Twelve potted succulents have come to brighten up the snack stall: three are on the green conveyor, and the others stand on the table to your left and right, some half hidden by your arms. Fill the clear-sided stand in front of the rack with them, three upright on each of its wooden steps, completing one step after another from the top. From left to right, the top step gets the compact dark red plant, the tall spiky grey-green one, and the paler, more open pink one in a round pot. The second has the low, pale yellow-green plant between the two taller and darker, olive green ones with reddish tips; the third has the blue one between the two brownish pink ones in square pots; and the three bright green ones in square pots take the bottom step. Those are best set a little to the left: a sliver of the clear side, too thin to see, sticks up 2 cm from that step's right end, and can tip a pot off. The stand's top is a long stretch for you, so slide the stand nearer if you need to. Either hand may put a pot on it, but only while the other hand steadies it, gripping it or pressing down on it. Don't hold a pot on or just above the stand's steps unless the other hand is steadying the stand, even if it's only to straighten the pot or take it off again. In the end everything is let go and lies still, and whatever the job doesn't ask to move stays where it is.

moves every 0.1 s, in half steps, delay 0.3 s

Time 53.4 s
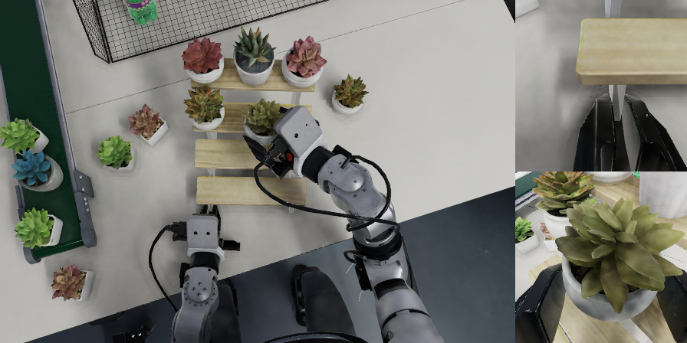C577 R499664311431534564568502573059e548671255 L479703284502542591600502497008e469684199

R488524516
R493514505500498500514
R496508501500498500509
R498504498500498500507
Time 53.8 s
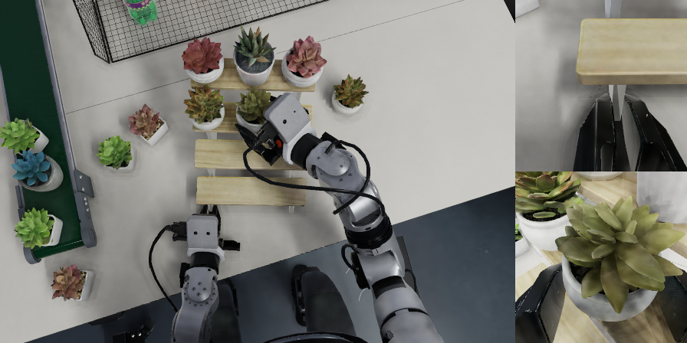C577 R496668316431535564569502573059e547671256 L479703284502542591600502497008e469684199

R500504498
R500504498
R502506498
R521498481
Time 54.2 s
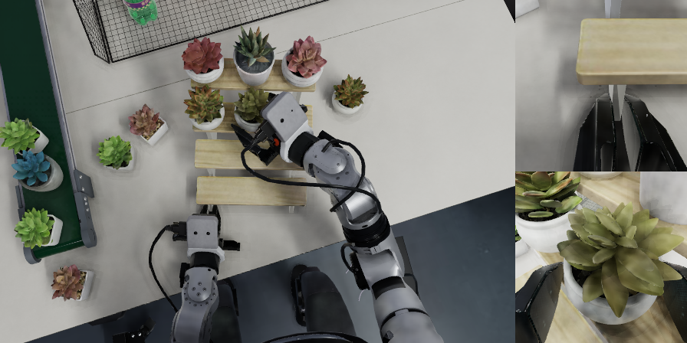C577 R495668316430534563568502573068e547671255 L479703284502542591600502497008e469684199

R540488463
R562478450500500500514
R570472447501500504514
R595480457503502507509
R614486468505502509500
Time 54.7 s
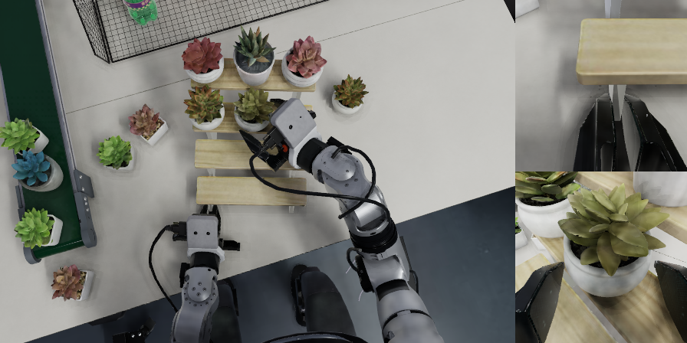C577 R501668312431535564568501573073e552672253 L479703284502542591600502497008e469684199

R627504490503508505500
R622512505504510503500
R611530530498520500500
R604546547496530497500
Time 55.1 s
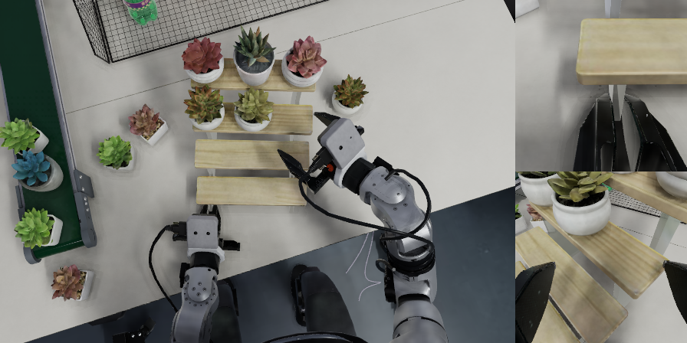C577 R520667306433534566570502571081e562674247 L479703284502542591600502497008e469684199

R588560565496544497500
R582572576498556498500
R562566573500554498500
R548558563500548498500
